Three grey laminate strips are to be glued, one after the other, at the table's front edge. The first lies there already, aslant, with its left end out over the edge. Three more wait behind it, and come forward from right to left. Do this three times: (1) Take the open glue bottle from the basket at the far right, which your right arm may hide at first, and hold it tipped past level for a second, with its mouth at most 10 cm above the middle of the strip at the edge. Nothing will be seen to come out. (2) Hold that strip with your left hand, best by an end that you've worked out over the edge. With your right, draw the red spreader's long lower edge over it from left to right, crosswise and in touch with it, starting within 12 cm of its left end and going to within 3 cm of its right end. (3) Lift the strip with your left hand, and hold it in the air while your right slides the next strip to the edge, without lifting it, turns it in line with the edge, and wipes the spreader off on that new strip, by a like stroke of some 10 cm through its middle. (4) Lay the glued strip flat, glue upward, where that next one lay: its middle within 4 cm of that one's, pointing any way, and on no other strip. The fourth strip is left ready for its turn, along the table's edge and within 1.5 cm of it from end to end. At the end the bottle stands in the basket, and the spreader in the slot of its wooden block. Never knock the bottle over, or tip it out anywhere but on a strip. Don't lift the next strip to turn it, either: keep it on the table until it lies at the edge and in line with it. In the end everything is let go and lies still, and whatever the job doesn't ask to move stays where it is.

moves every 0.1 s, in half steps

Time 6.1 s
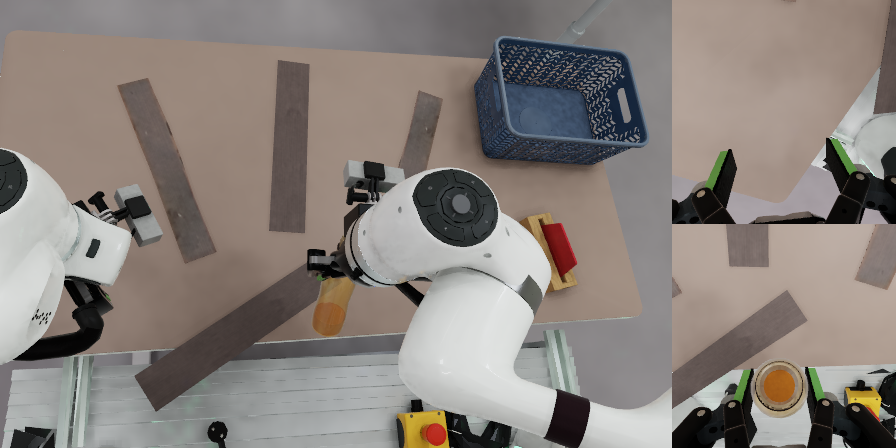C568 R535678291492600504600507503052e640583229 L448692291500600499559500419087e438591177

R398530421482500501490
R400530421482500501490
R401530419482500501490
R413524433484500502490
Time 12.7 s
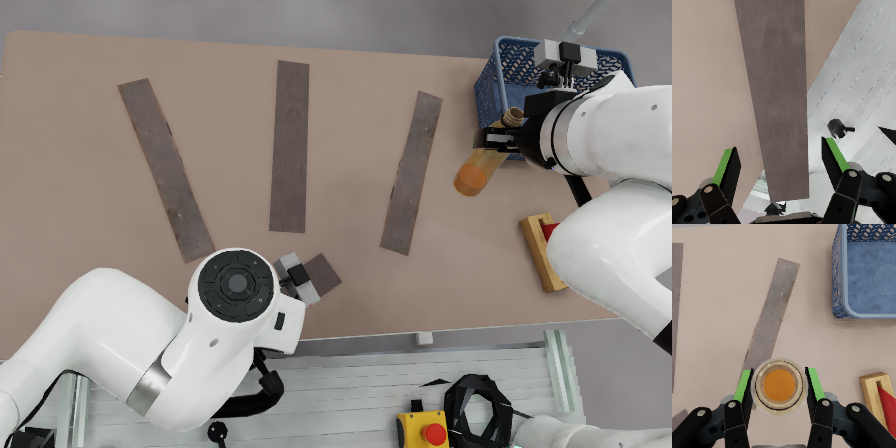C568 R596657345495589545600503505052e652581211 L500703274499600499559500419080e438588185

R599466581520500499490 L512534498
R599470583518500499490 L502514500
R599476583518500501490 L502504500
R599486585516498500490 L504500501
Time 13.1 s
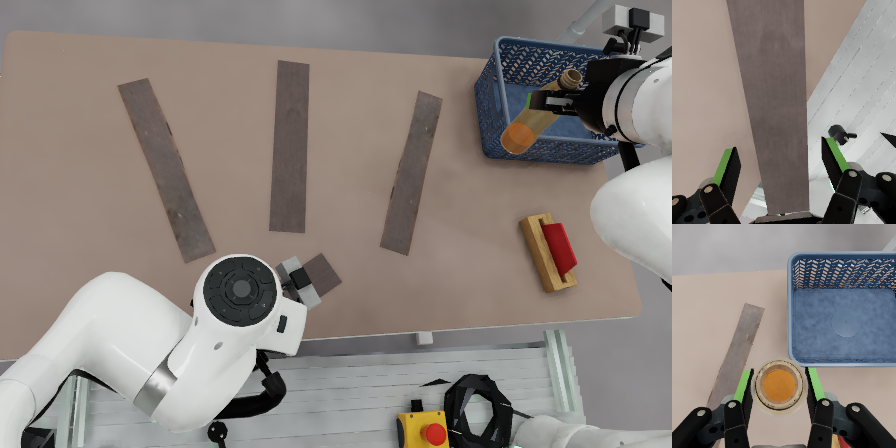C568 R618651363496583556600502505052e653581215 L500706274500600499559500419080e440587187

R601488583514498498490
R601492581512500498490
R603492582512500500490
R594518574512498502490
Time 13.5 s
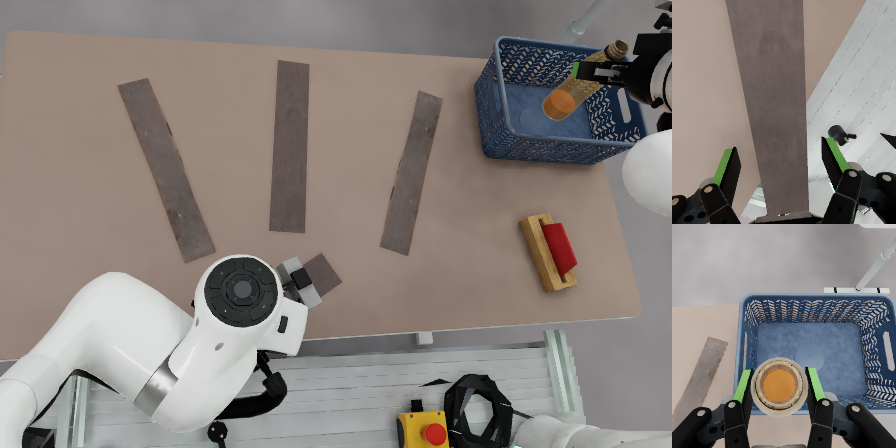C568 R640651379497578562600500505052e655580225 L501706274500600499559500419080e440587187

R583540569510498501490
R541586538506498501490
R508614513
R492614497
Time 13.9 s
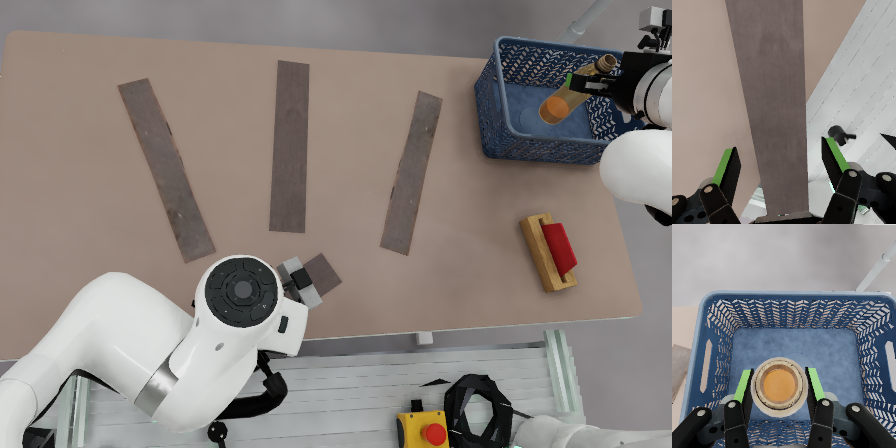C568 R648671386496577564600500506052e656582239 L501706274500600499559500419080e440587187

R500598500
R503568505
R499550504
R500526502
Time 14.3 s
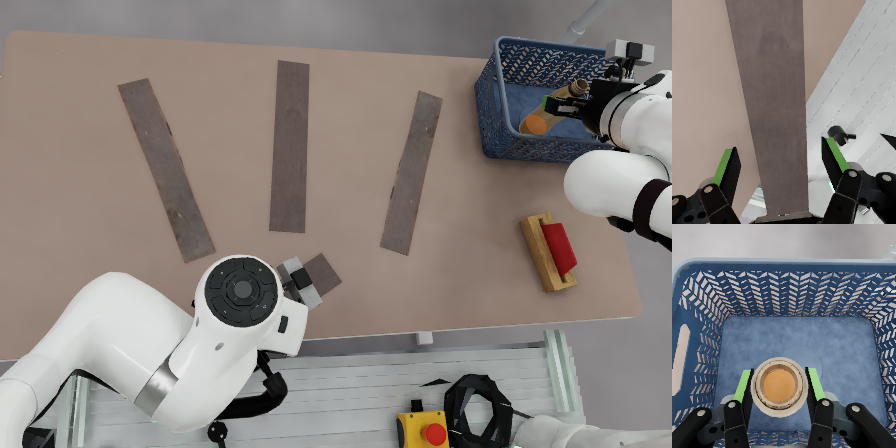C568 R648686386496576564600500506052e654584248 L501706274500600499559500419080e440587187

R502520500
R500508500502500498536
R502500502502500498536
R502500500502502500536
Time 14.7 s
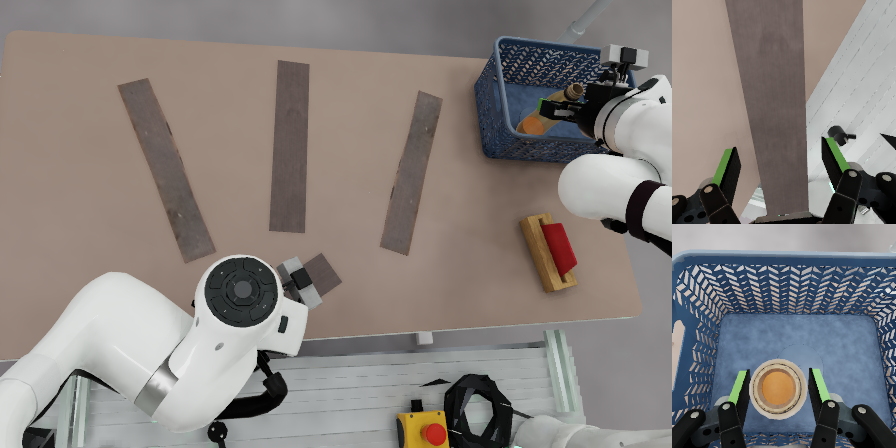C568 R648688386496576565600500506064e654585250 L501706274500600499559500419080e440587187

R502498500502500500528
R500498500502500500518
R502496500502500500509
hold
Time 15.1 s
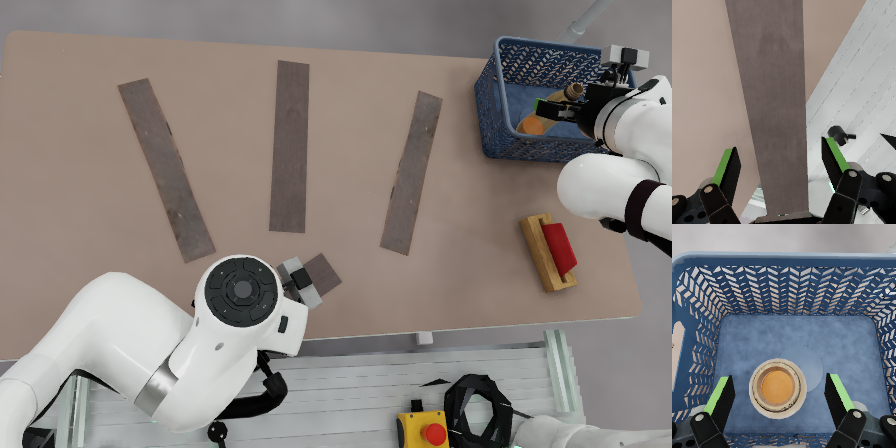C568 R648688386496576565600500506087e654585250 L501706274500600499559500419080e440587187

hold
hold
hold
hold
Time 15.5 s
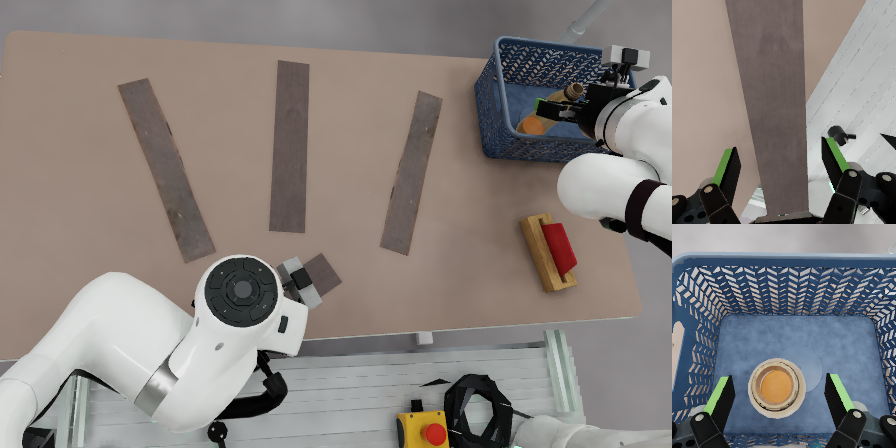C568 R648688386496575565600500506087e654584249 L501706274500600499559500419080e440587187

hold
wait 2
R499486490 L498514500502500500500
R499470478 L498530500
R501446452496500499460 L498546498
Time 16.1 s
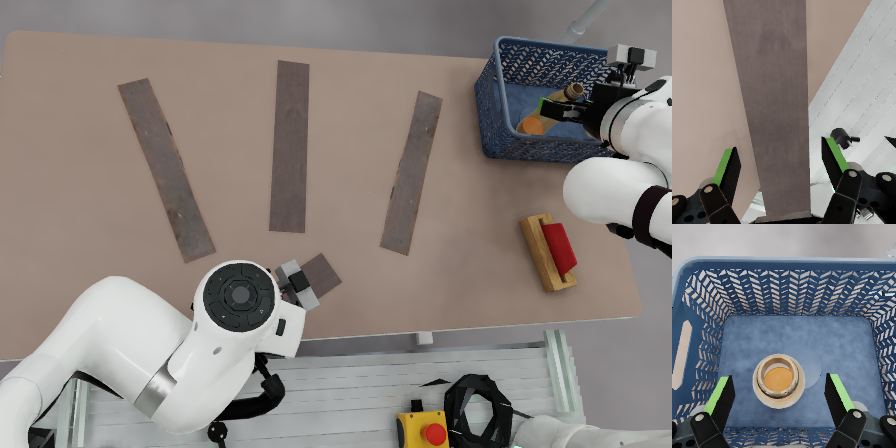C568 R648684383496575566600500506086e655583243 L500710274500600500559500419080e441586189

R506434434492500499460 L500548500
R507450398476496497460 L500536500
R500476373462494496460 L500524502
R500492361454492495466 L500508502502500500493
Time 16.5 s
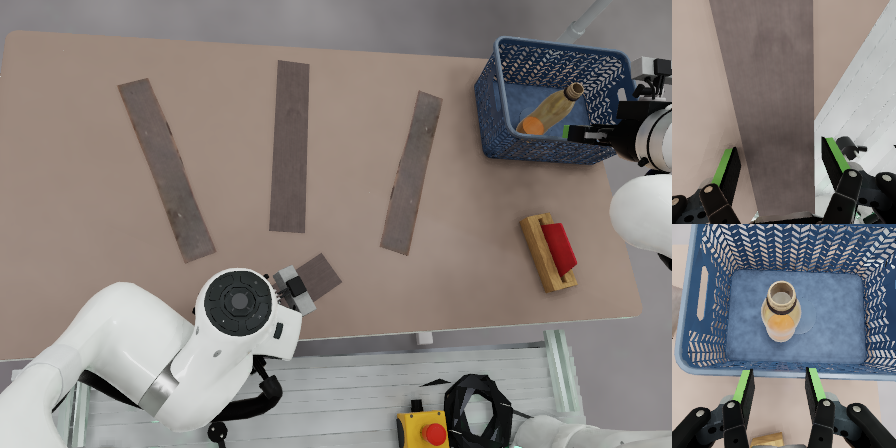C568 R649675361496587550600499509048e657581220 L500717274500600500559500419079e444584194

R502490365456492494476 L500502502502500500493
R503494365454492493487 L498500500500500500490
R503492367454492493500 L498500500500500500495
R503506371454494495500 L498500500500500500490
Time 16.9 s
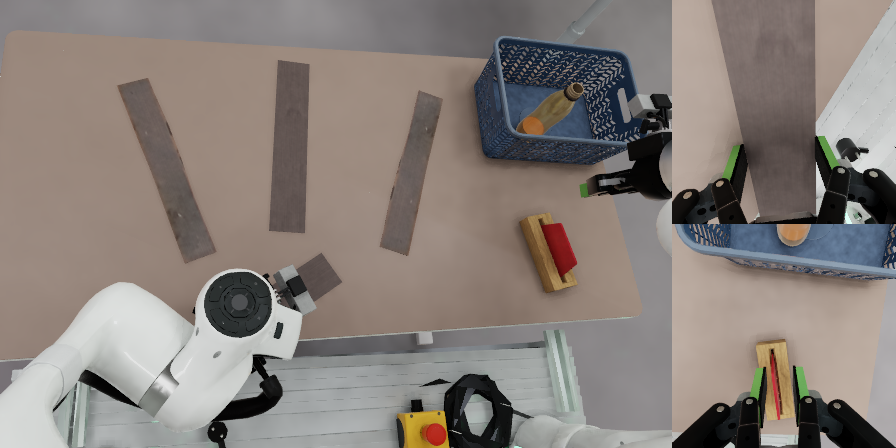C568 R649675332498598518599499516029e659583204 L501717274500600501559501419067e444584194

R504520377458494496500 L498502498500500500494
R502552419472496496500 L499502496500500500460
R502574458486498498500 L496496497498500500460
R501568490 L496496497498500500460
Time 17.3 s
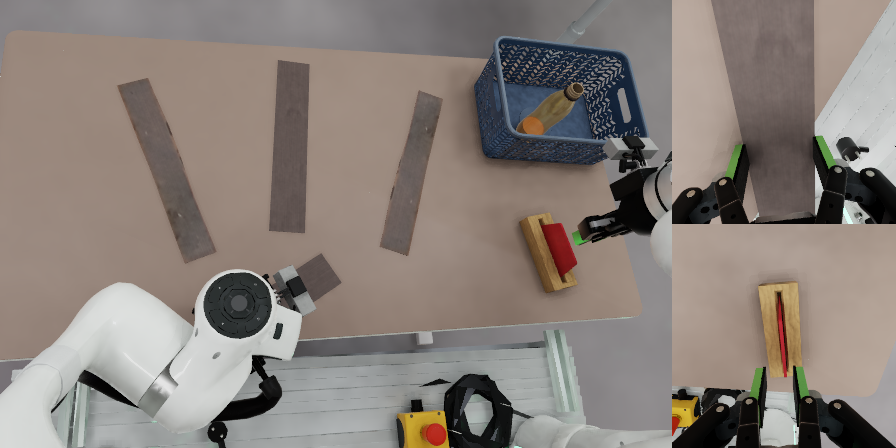C568 R649686316499600500598501519029e660584202 L500717274500600501559501419064e444585194

R502546500 L498496498500500500460
R501512504
R502504500
hold
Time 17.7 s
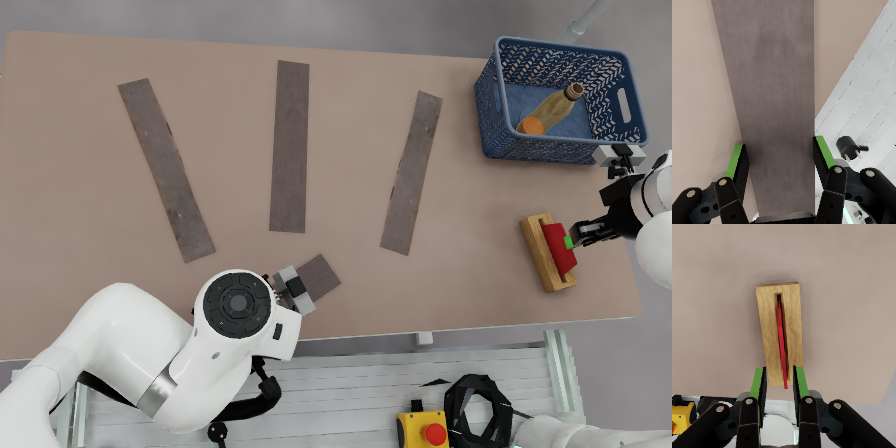C568 R649690316499600500598501519029e659583204 L500716274500600501558501419064e444585194

hold
hold
hold
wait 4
R501516504500492498500 L498494500498500502490
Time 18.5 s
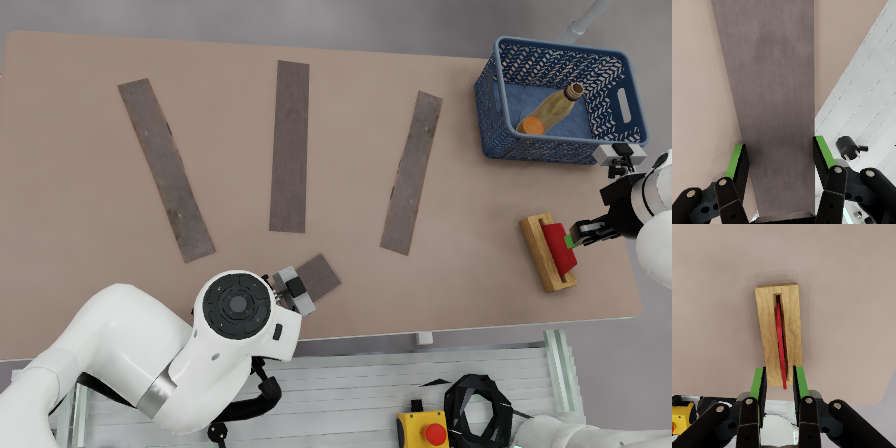C568 R649690316500600500598500520029e659583204 L500716274500600501559501419064e444585193

R503532508500486498500 L498486500495500505490
R503546508500490500500 L516486504495506503490
R503548507500494500500 L531494509500512502490
R500540502502496500470 L547504509500520502490
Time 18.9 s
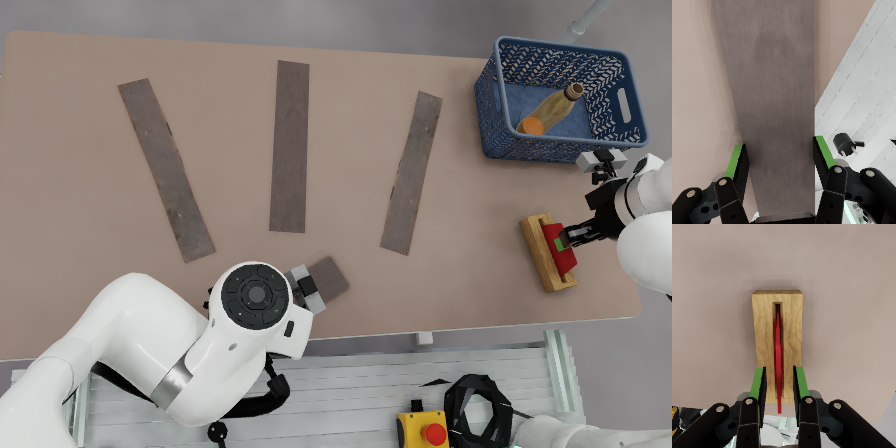C568 R650699318501600499597500526028e659582210 L504714274498600499553501415064e445584196

R498534500502500500470 L557502510500528502490
R500516500502500500472 L560498515498532502490
R500504500500500500483 L556500516500532502490
R500498500500500500494 L551504513500530502490
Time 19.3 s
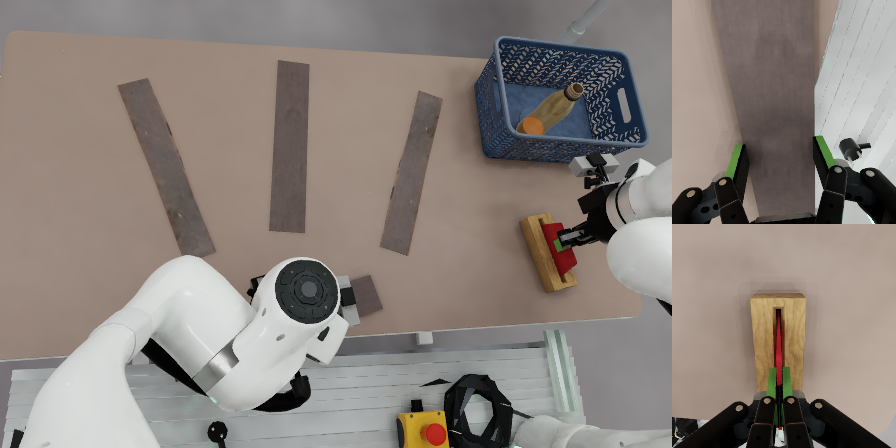C568 R650702318501600500597499526004e659581212 L516714277496600499532501405064e451582205

L551502511500528500490
L545502511500524500490
L543502512500520502490
L539502510500516502490
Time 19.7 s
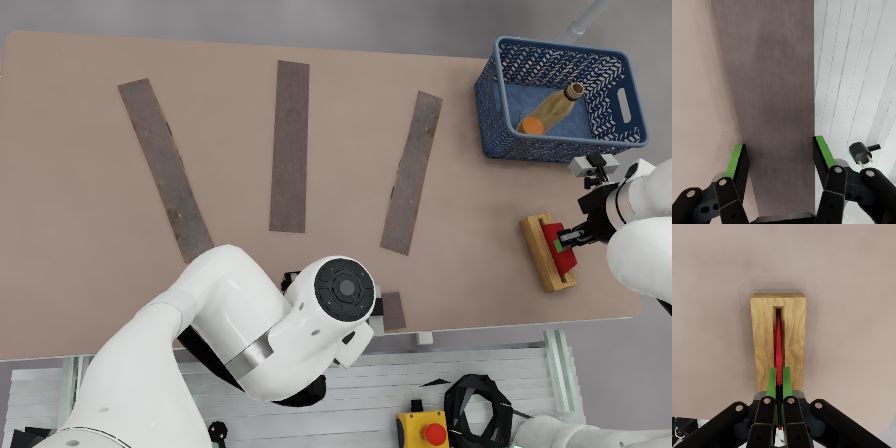C568 R650702318501600500597499526004e659581212 L525714279496600500516501401064e456582211

L537502509500514502490
L525502508500510502490
L520504505500508502490
L510504503500504502517
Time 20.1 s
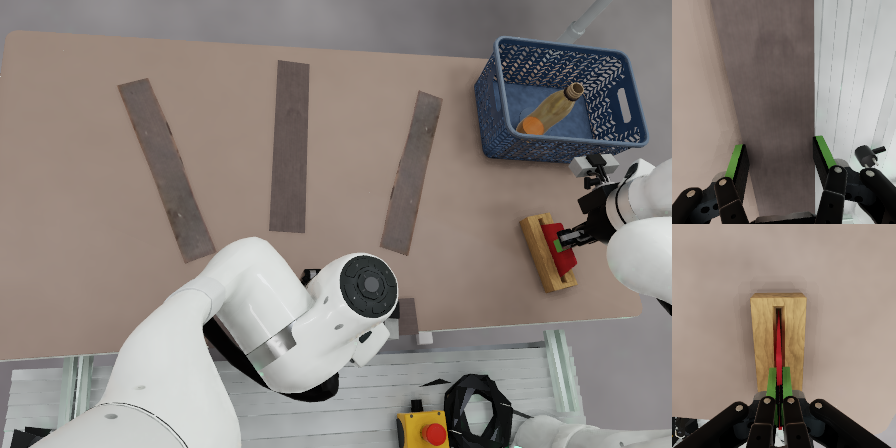C568 R650702318501600500597499526004e659581212 L530714280495600500509501400064e459583215

L504504501500500500517
L500504500500500500517
L500502500500500500510
L500482502
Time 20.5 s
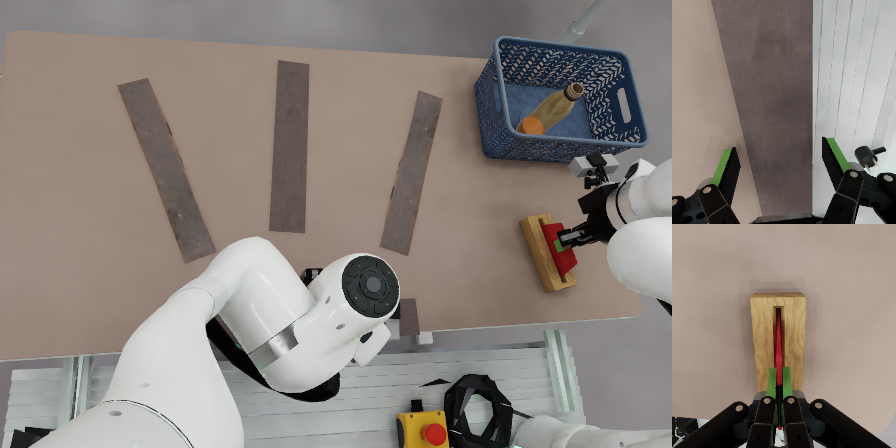C568 R650702318501600500597499526004e659581212 L530714280495600500509501400081e458583214

L498464502
L462454496500500498500
L428458492499500496500
L389478488499500494500
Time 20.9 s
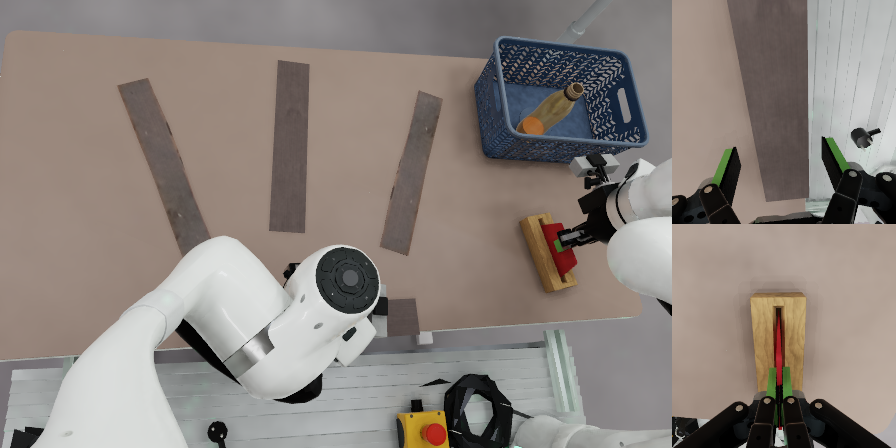C568 R650702318501600500597499526004e659581212 L520706279496600500509501400080e450583205

L375492486501502494500
L385500487
L404498492501500496500
L436498497
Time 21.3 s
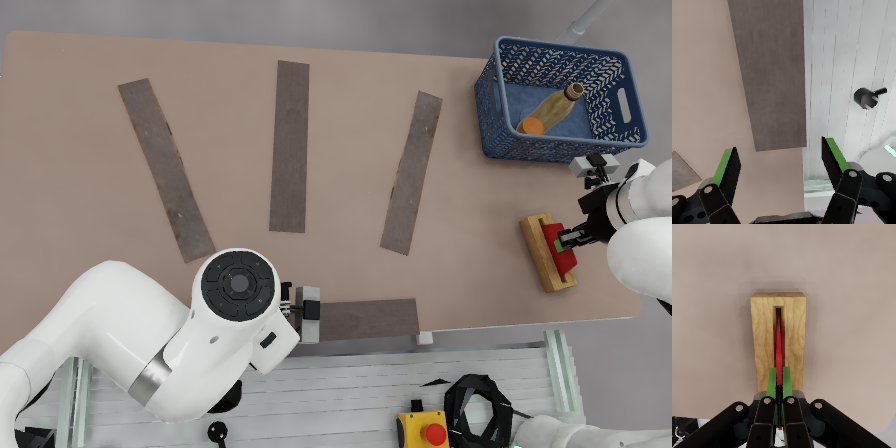C568 R650702318501600500597499526004e659581212 L498705277500600501509501400080e437587189

L454500497500502498500
L482500497
L494500499
hold
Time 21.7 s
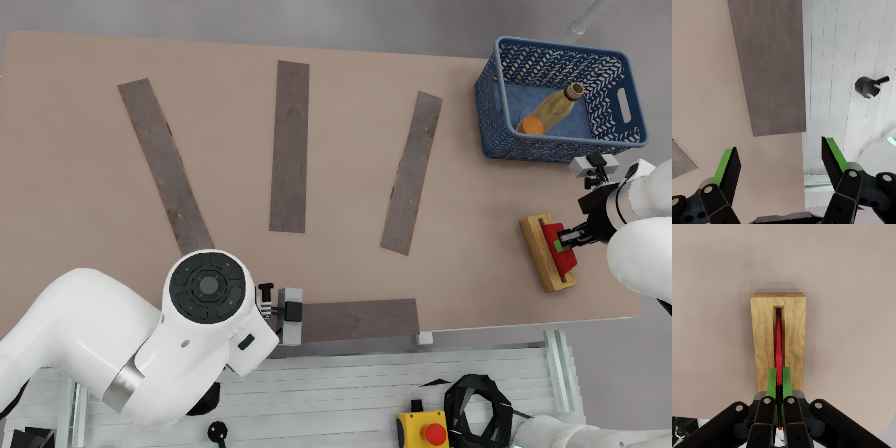C568 R650702318501600500597499526004e659581211 L494705277500600501508501400080e435588186

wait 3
R500482500 L500516502
R500462500 L500532502
R494430497 L500548502
R487416494 L498552502
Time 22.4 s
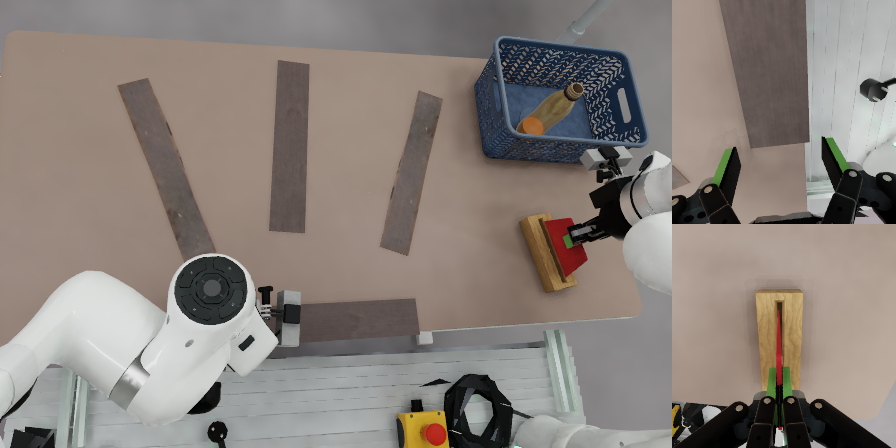C568 R649692317501600500597499526004e660582206 L494712277500600500508500400080e437586190

R439442473497500504496 L498540502
R397478455497502508496 L498526502
R375504445497502508496 L500510502500500500493
R382502448499502506496 L498504502498500500493
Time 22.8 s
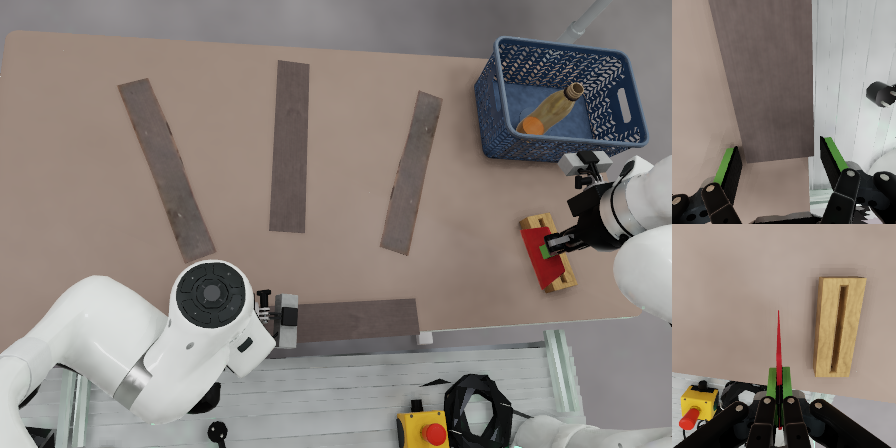C568 R628687308496600498597504526004e661584199 L494717277500600500508500400075e440585194

R382502448499502508496 L500502502500500500490
R379504446499504508496 L500502502500500500495
R380504448499504508496 L500500500500500500490
R380502448499502506496 L500500500500498500494
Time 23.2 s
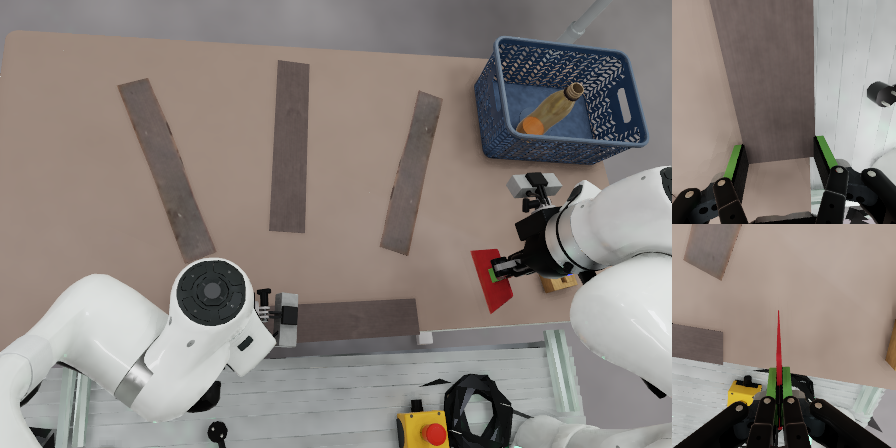C568 R603687297491600498597510524004e662585197 L494717277500600500508500400065e440585195

R380502450497502508496 L498500500500498500460
R378504452497502508496 L498500500500500500460
R377510458496502512496 L498500500500500500460
R373512459496502516496 L498500500500500500460
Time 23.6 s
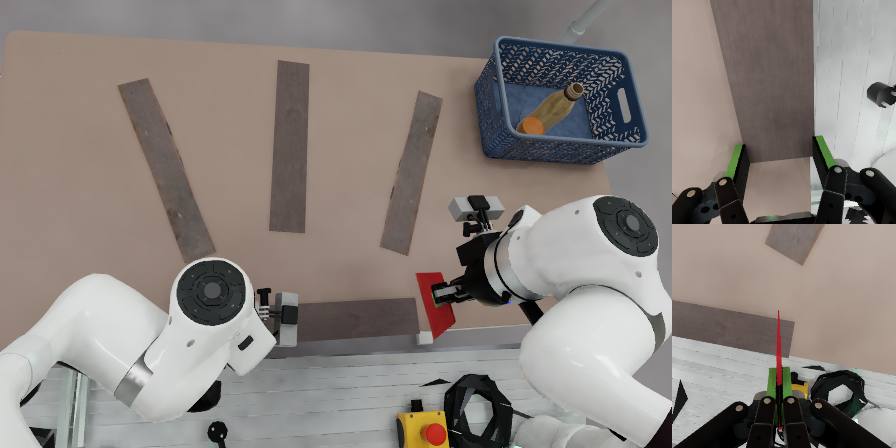C568 R577688286483598496596517523004e660583202 L494717277500600500508500400064e440585195

R373520467494502527496
R372526475493502533496
R373536484490502541496
R370540487487500547496
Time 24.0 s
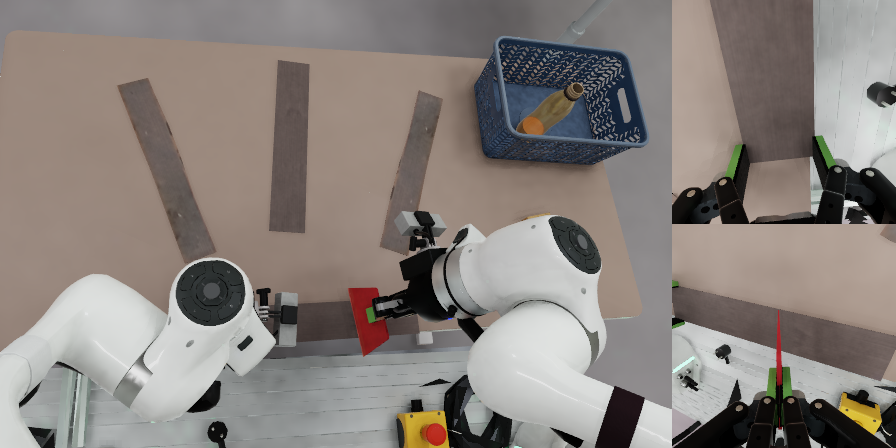C568 R551694280459590490588543520004e654581215 L494717277500600500508500400064e440585195

R379540497489500549496
R389538498491500545496
R408530497494500529496
R421526499497500518496
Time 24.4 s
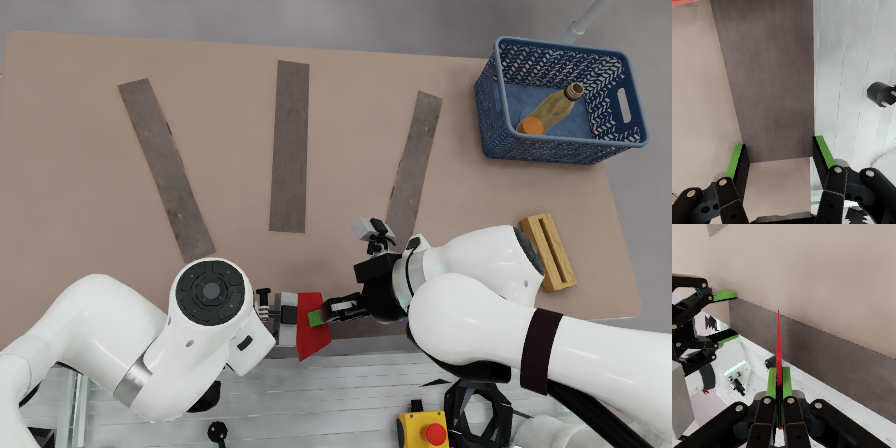C568 R530701279436576485574566517004e642582231 L494717277500600500508500400064e440585195

R441522500
R452520497
R476518499
R488516500
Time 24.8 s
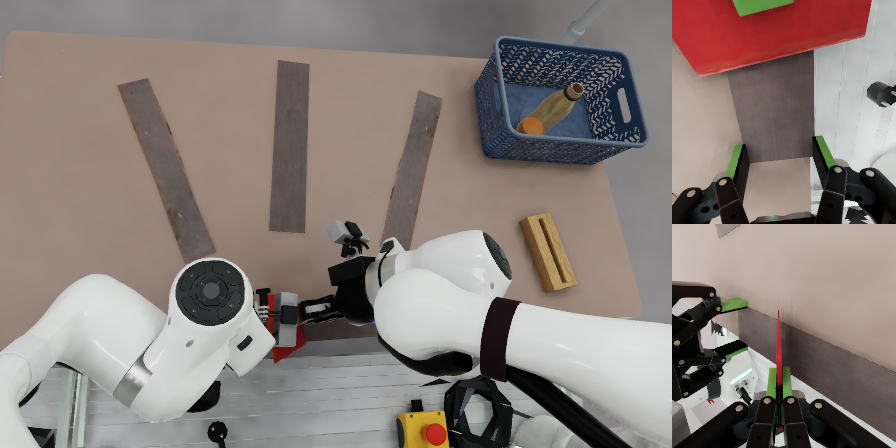C568 R522705279435574485572567517004e635584236 L494717277500600500508500400064e440585195

R500516502
R498516502
R496510501
R498508502
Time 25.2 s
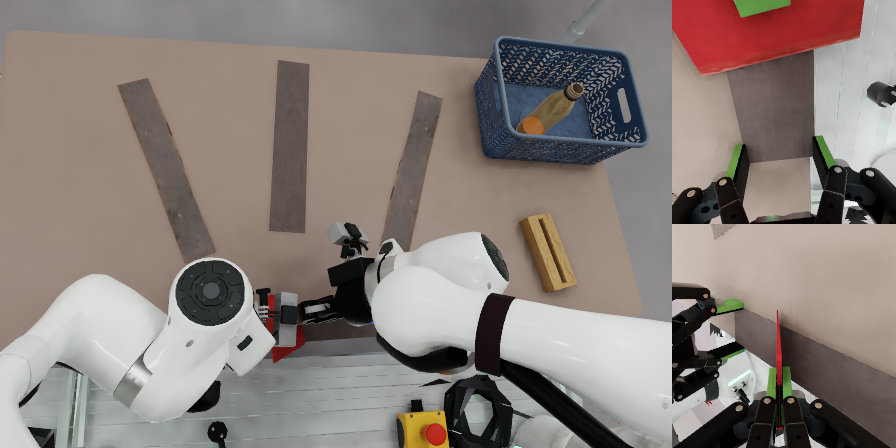C568 R522706279434574485572567517004e635584237 L494717277500600500508500400064e440585195

R498508500
R498508500
R498508500
R500508500
R500506500
R500506500
R500506500
R500506500
R502506500
R502506500
R502506500
R514506502499500496495
R524506501499502494495
R544506504501502492495
